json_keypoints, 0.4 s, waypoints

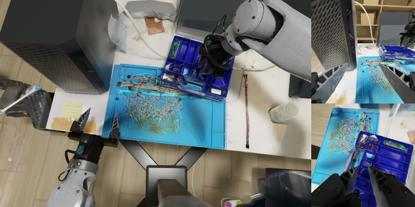R 468 -68 111, -6 35 -93, 100 5 -5, 23. L 298 250 135, 95 -14 -27, -14 -99 1, 83. Camera 167 90 743, 27 -1 -96, 2 -100 1
{"right": {"points": [474.9, -109.8, 222.7, 446.1, -68.7, 111.6, 489.4, -66.7, 109.6]}, "left": {"points": [184.1, 266.9, 168.0, 290.9, 199.3, 135.5, 305.7, 300.9, 134.9]}}

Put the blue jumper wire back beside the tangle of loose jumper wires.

{"right": {"points": [489.0, -41.5, 228.9, 463.9, -2.7, 116.0, 507.5, 1.2, 116.1]}, "left": {"points": [184.1, 266.9, 168.0, 290.9, 199.4, 135.4, 305.6, 300.9, 134.8]}}
